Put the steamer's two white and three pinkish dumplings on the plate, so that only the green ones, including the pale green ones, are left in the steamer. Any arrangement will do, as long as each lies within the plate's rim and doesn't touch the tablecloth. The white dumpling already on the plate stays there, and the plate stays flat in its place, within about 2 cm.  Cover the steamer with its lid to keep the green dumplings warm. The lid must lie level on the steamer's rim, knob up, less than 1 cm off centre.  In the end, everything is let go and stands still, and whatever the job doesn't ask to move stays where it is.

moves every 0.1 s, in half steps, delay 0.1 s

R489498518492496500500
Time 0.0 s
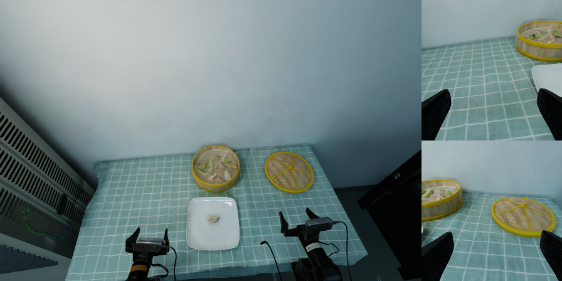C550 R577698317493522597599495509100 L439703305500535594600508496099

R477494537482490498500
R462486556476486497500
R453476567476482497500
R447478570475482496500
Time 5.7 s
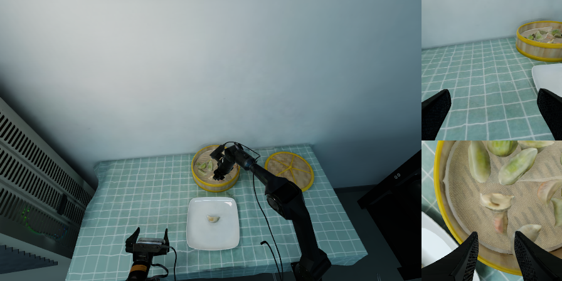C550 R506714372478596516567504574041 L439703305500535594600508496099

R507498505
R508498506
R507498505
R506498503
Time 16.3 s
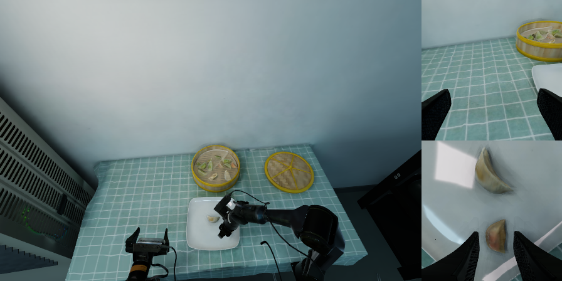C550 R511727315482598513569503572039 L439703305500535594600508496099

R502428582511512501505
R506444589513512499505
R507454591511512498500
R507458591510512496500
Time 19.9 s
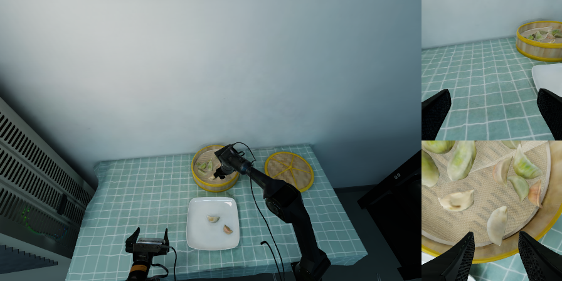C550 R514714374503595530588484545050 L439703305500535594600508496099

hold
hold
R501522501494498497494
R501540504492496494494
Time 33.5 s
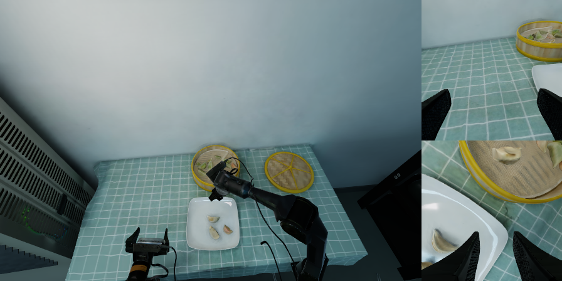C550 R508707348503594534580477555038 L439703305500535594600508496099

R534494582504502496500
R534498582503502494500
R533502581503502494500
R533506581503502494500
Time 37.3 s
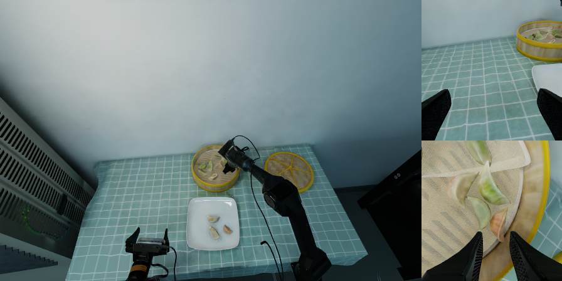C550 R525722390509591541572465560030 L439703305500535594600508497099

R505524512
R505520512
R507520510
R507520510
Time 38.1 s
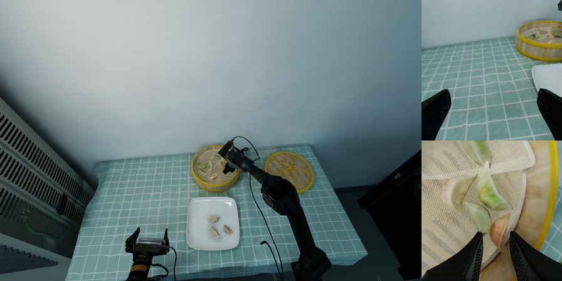C550 R525726393509590543571465560030 L439703305500535594600508497099

R507518505
R507518505
R507520505
R508518503
R507516502
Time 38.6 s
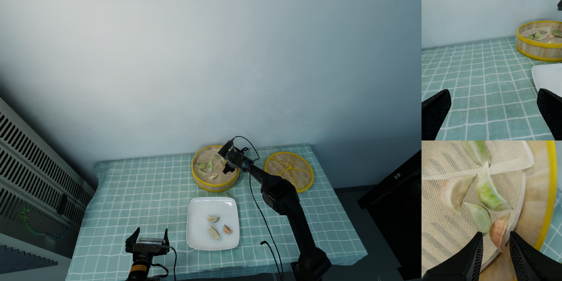C550 R525726393509590544571464560030 L439703305500535594600508497099

R507516499
R507516499
R507518499497500497494
R507520499497500497494
R507518499497500497493
R507516499
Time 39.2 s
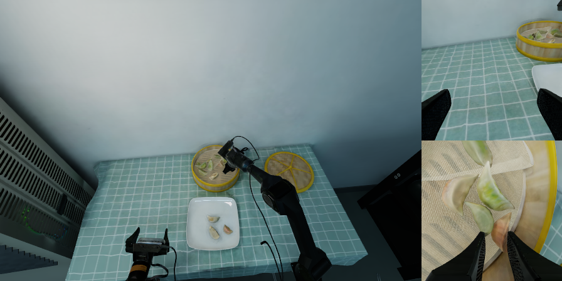C550 R525726394508589544571464560024 L439703305500535594600508497099

R507516499
R507516499
R507516499
R507516499
R507516499
R506516497
R501510499497502497506
R496506501497502497506
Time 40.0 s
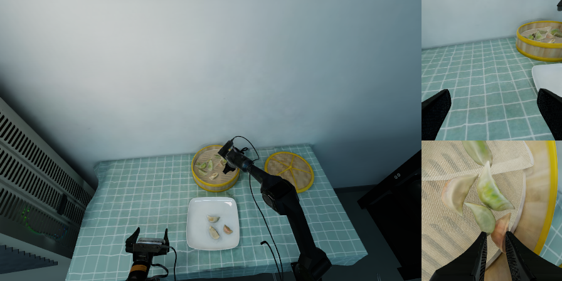C550 R525726394509589544571463560022 L439703305500535594600508497099

R491506502496500498508
R484506501497500500505
R483506499
R485506495
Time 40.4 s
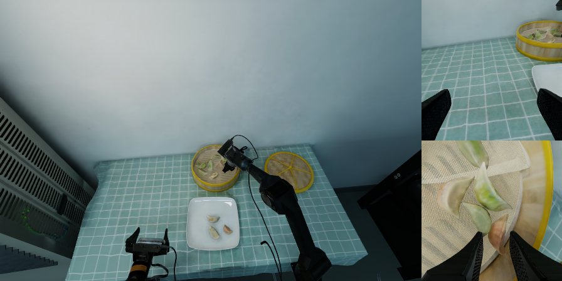C550 R525726395510589544571462560030 L439703305500535594600508497099

R488498492
R491488490
R495490486
R501490483
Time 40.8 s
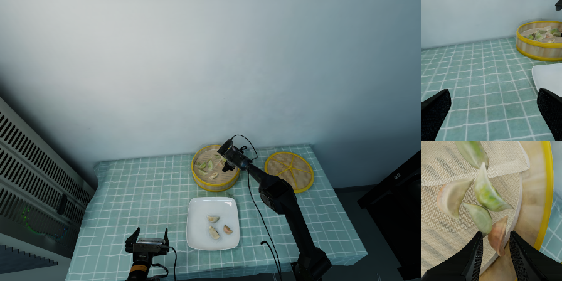C550 R524726395511589544571462560030 L439703305500535594600508497099

R504492480
R504490483
R503488486
R502486490
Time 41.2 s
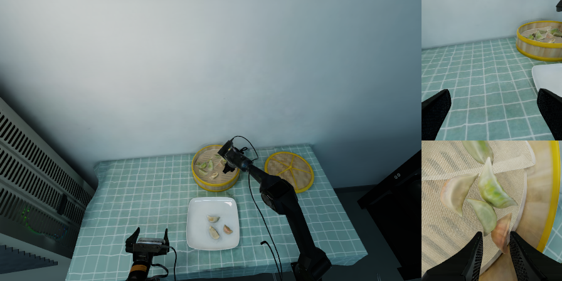C550 R525727394510590543570463561030 L439703305500535594600508497099

R503484492
R503484492
R503486492
R502486493
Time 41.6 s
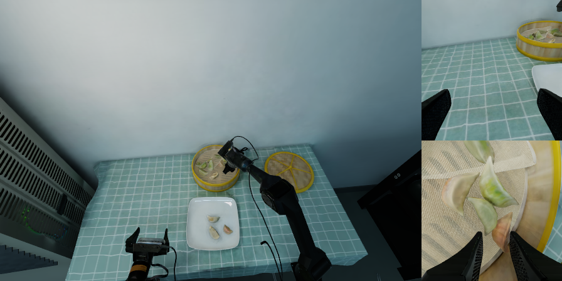C550 R525726394510590543570463561030 L439703305500535594600508497099

R500488497
R499490499
R497494500
hold
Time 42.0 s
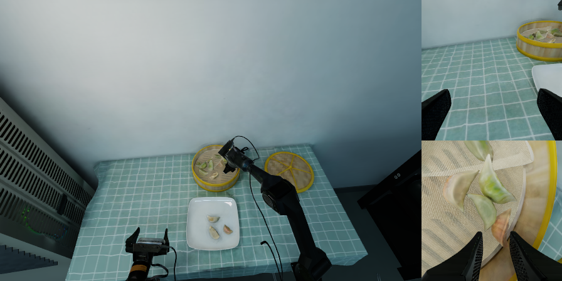C550 R525725393510590542571464560030 L439703305500535594600508497099

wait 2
R500508500
R501514501
R501518501
R503520503
R504520504
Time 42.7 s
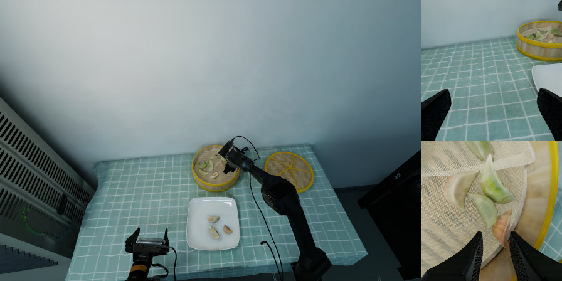C550 R525726393509590543571464561030 L439703305500535594600508497099

R505518509
R506518516
R508518520
R508516517
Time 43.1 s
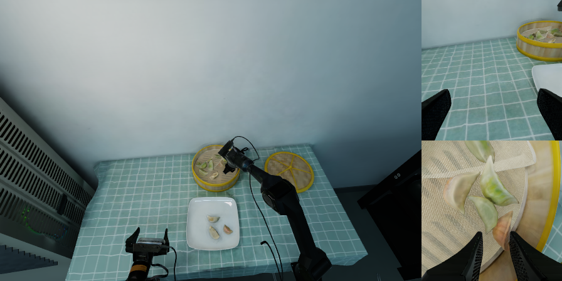C550 R525726394509590543571464561030 L439703305500535594600508497099

R508514509
R508512506
R508512506
R507512505
R507512505
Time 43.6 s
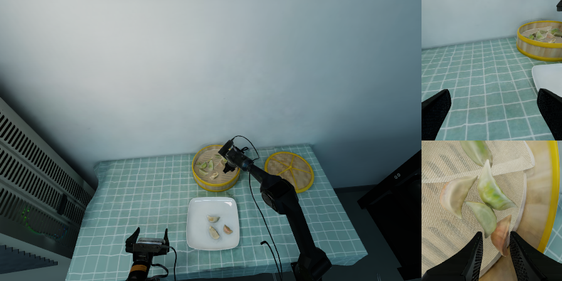C550 R525727395509590543571464560030 L439703305500535594600508497099

R507512505
R507512502
R507512502
R506510500
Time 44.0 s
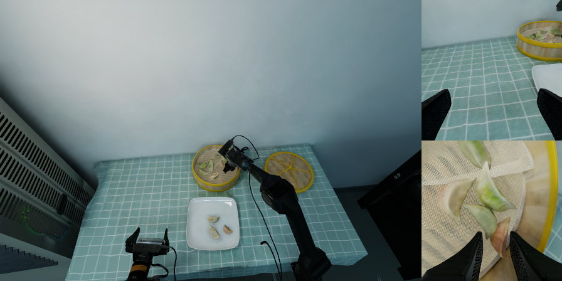C550 R525727395509590544571464560030 L439703305500535594600508497099

R506510500
R506510500
R507510499
R506508495497500497494
R505508490499500499494
R505510490499500499494
R502510490
R503508492497500497488
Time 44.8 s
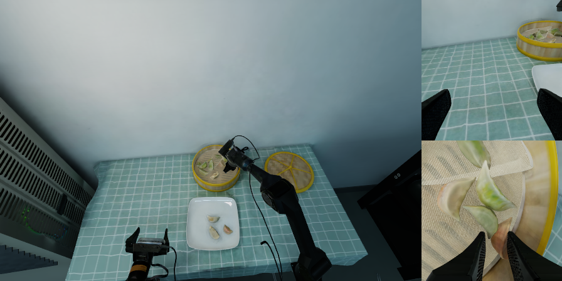C550 R525727396508589544571464560024 L439703305500535594600508497099

R503508492497500497494
R502510490497500497489
R498510489497498497491
R498512489497500497492
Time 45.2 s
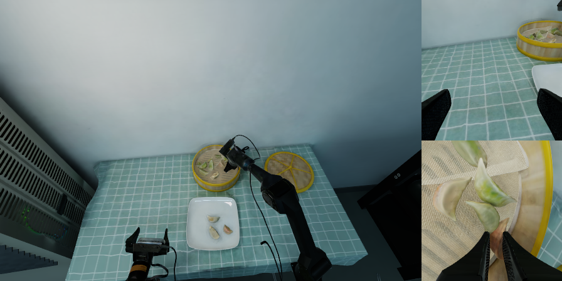C550 R526727396509589544571463560014 L439703305500535594600508497099

R495510488496500498493
R495510488496498498495
R495510488496498498495
R493510490496498498504
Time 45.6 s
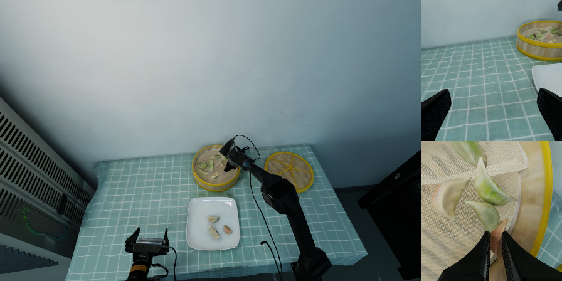C550 R526727396509589545571463560013 L439703305500535594600508497099

R493510490
R493510490
R495510488
R495510488
R493510490
R493510490
R495510488
R485478487500500500500
R475444482501500501500
R463408474506498503500
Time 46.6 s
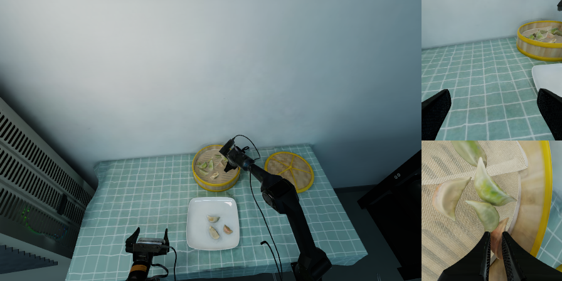C550 R527726396509589544571463560013 L439703305500535594600508497099

R452370474508498506500
R438366465515498511500
R430380456516496512500
R431416439512496513500
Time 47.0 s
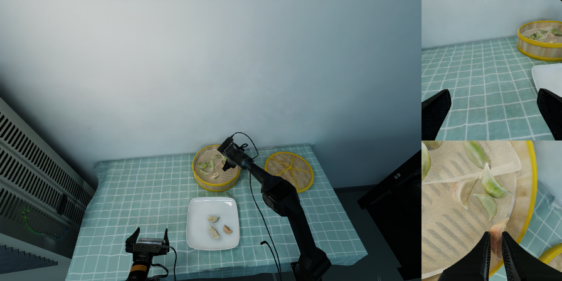C550 R523715391511589543571462559013 L439703305500535594600508497099

R435446429508496509500
R441462424507498507500
R440464425510498508500
R438462426509496510500
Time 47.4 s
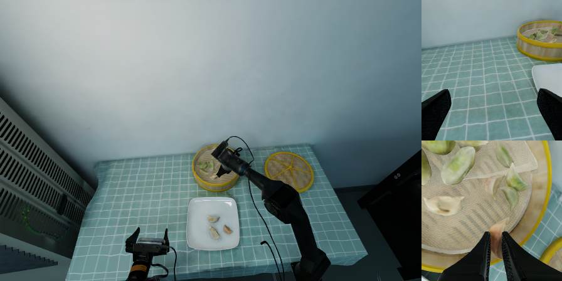C550 R516712379511590543572463559013 L439703305500535594600508497099

R437462428511496512500
R437462430511496512500
R438464429511496512500
R437468428509496510500
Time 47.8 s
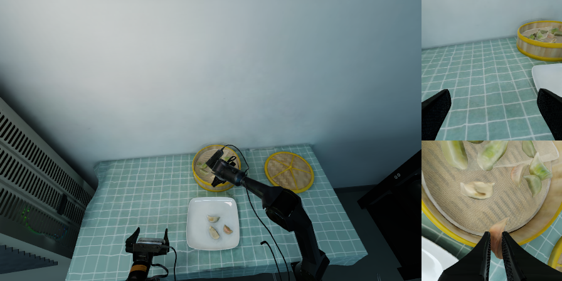C550 R510712367511589544572463559013 L439703305500535594600508497099

R437470428508496512500
R438474426508496512500
R440474425508498512500
R441478424508498512500
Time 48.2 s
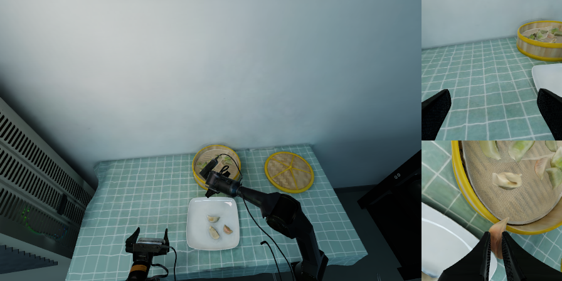C550 R503713355510589544572463559013 L439703305500535594600508497099

R441480424507498510500
R444482424507496510500
R444484424505496512500
R446486422505498512500
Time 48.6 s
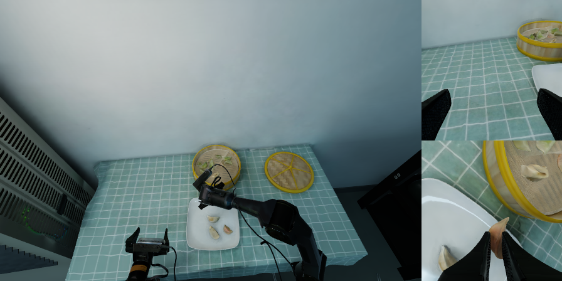C550 R496715343509589545572463559013 L439703305500535594600508497099

R446488422505498512500
R446490422504498510500
R447494421504498507500
R449498420503498506500
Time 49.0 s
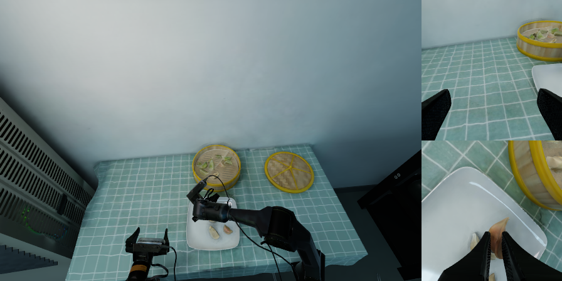C550 R490718331507589546573464559013 L439703305500535594600508497099

R447498421502498509500
R447504430502498509500
R450508440501498507500
R460504456503498506500
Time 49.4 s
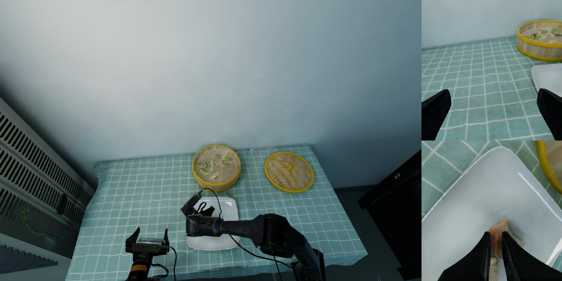C550 R485723320508589545572463559013 L439703305500535594600508497099

R469506472501498504500
R474506483500498503500
R475504488
R475502488498496504500
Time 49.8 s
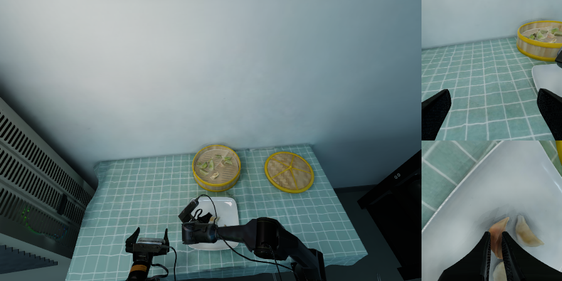C550 R483729317512589545571461559013 L439703305500535594600508497099

R475496488500496506500
R475488488501496507500
R475486488500498508500
R475492488500496508500
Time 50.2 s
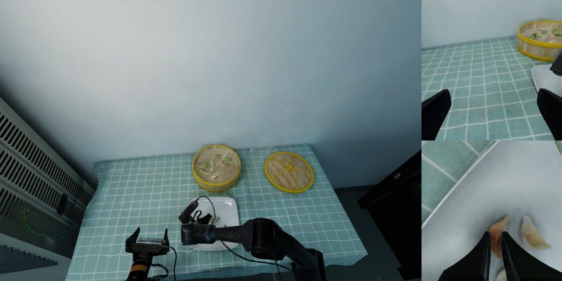C550 R483732317514589544570460559012 L439703305500535594600508497099

R475496488500496508500
R475502488498496507500
R475500488498496507500
R476500489498496507500
R477500486498496507500
R477500486498496507500
R477500486498496507500
R477498486498496507500
R477500486498496507500
R477500486500496508500
R477500486500496508500
R477500486498496507520
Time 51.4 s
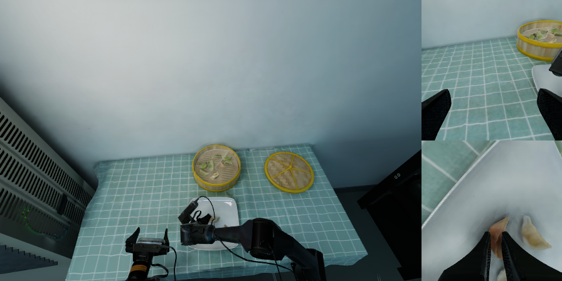C550 R483732317515588544570459559012 L439703305500535594600508497099

R478500488498496507520
R476498489500496508512
R474498486498496510500
R472498485498496510500
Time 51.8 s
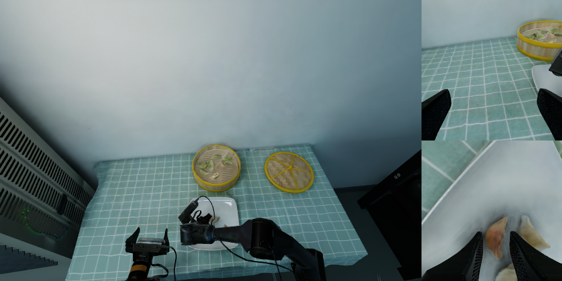C550 R484732317516588545570458558031 L439703305500535594600508497099

R474498486498496510500
R474464486501496516500
R474428489503496521500
R483404508504500526500
R490388528506502527500
R501404548506506524500
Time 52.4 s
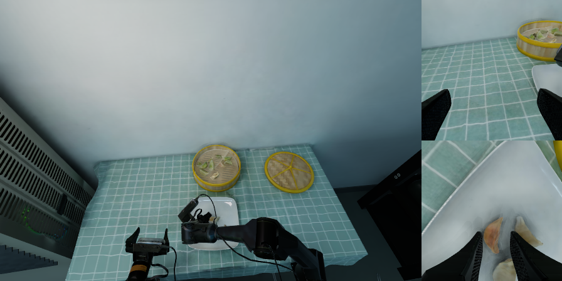C550 R483726318510588546572462558031 L439703305500535594600508497099

R513426564503508519500
R515442570504508516500
R514446571504506516500
R511444568502506517506
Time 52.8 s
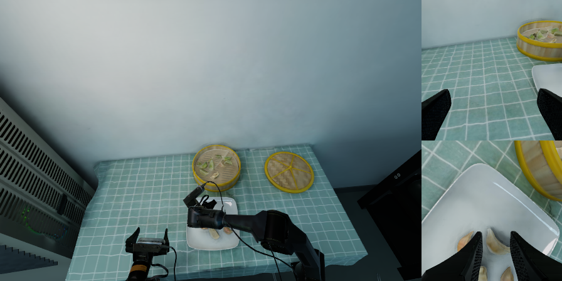C550 R488718329509588546578465552031 L439703305500535594600508497099

R508440568502506517506
R505438568502508520500
R504436570503508521500
R504438572505508520500
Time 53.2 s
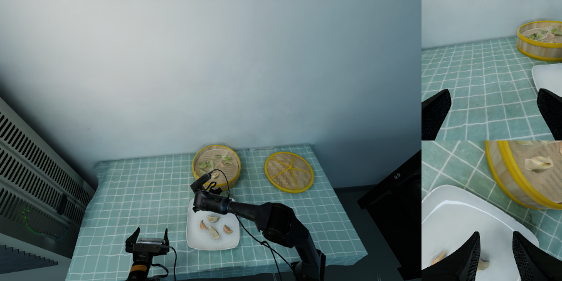C550 R493714342510589545582467546037 L439703305500535594600508497099

R504440572505506520500
R504444575505506520500
R506454575505506517500
R505462577505508517500
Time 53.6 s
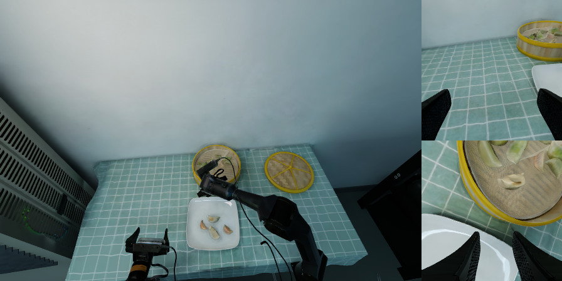C550 R498710355509589545587471540037 L439703305500535594600508497099

R505468577505508517500
R505474577504508516500
R506476578504508516500
R506480578504506516500
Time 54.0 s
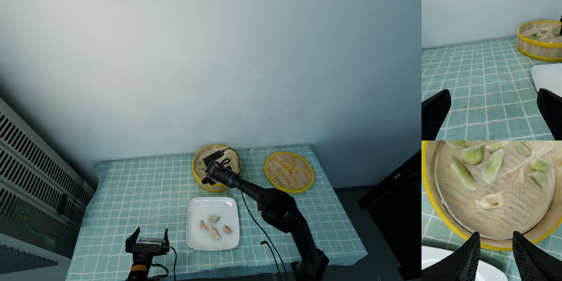C550 R503710368509589544591475534037 L439703305500535594600508497099

R507482573505506514500
R498478548505504512500
R494480541505502512500
R490478536505502512500
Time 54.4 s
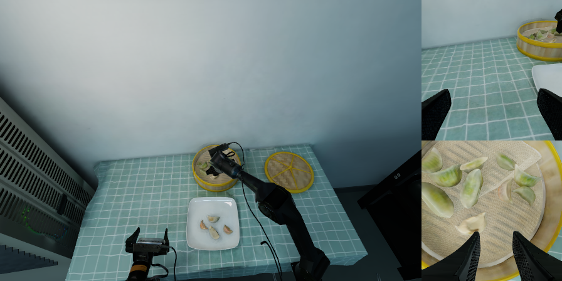C550 R507713379509590543593478528037 L439703305500535594600508497099

R491478538505502512500
R491476535505502512500
R489478526507500510500
R484478518505498509500
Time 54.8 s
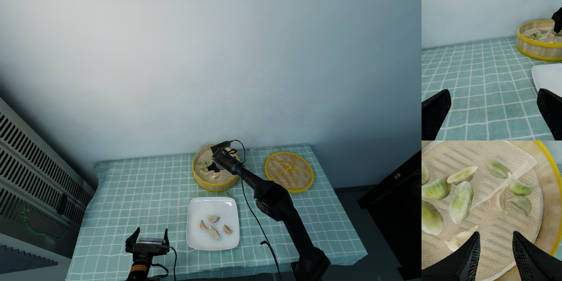C550 R509715385508590542594479525037 L439703305500535594600508497099

R481478515505496509500
R478476515507496510500
R480476513508496509500
R479476516508498509500
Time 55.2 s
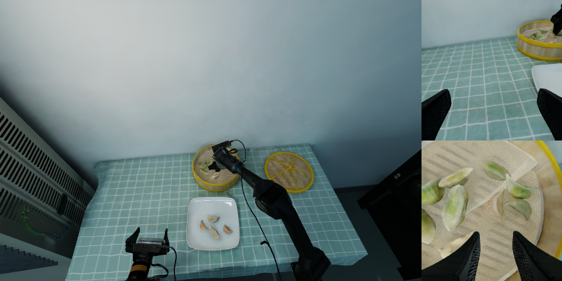C550 R510718387509591541595479525037 L439703305500535594600508497099

R477472516509496510500
R477468513509496510500
R476462509509496510500
R474462507509496510500
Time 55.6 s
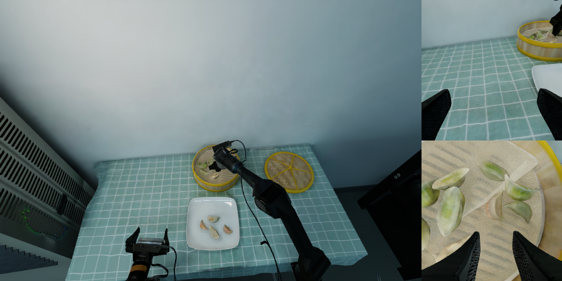C550 R511719388509591541595479524037 L439703305500535594600508497099

R473462506509496510500
R473462506509496510500
R477466505508496509500
R483470502505496506500
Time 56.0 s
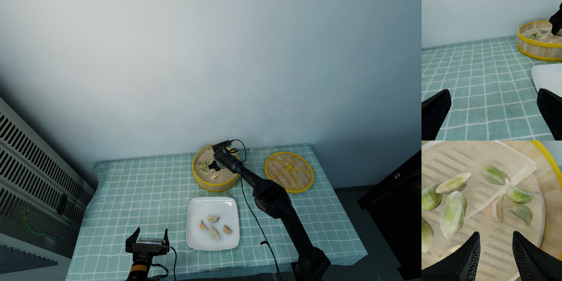C550 R510718389507590543595481524037 L439703305500535594600508497099

R489480499
R492490497
R496498496
hold
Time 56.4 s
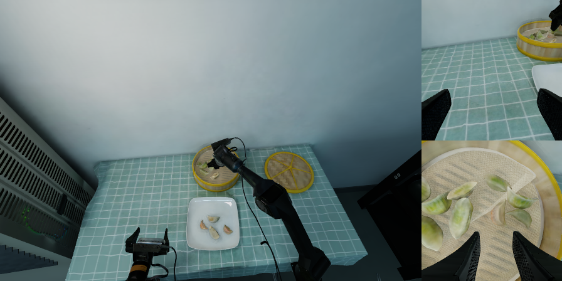C550 R508715390505589545595482525037 L439703305500535594600508497099

hold
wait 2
R505510514499502501510
R509518527498502504510
R512530543497502506513
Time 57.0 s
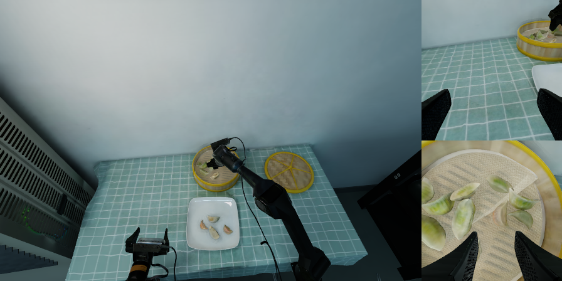C550 R507714390503589545595483526044 L439703305500535594600508497099

R522542553495502507509
R524548554495504507510
R523552549494504505506
R517548533494502503500
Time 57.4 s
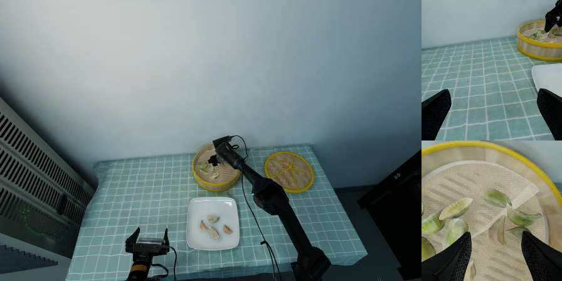C550 R508719398499589545596488525058 L439703305500535594600508497099

R513548520
R510536508
R508524503
R509514498
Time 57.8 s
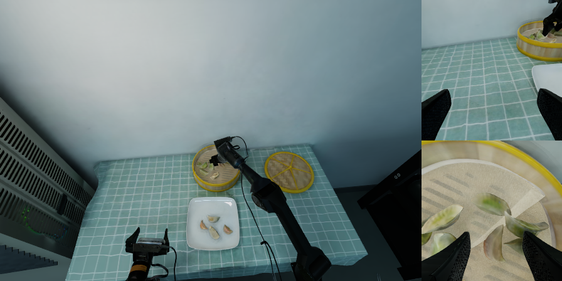C550 R509724401498590543596489526060 L439703305500535594600508497099

R506514492
R506512486
R505510485
R506508486
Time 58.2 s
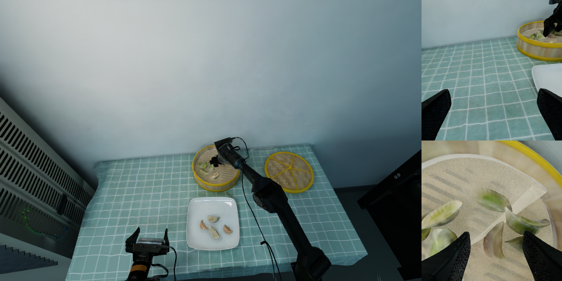C550 R510725399498591542596490526060 L439703305500535594600508497099

R506506489
R506498492
R506490492
R502482479500502497494
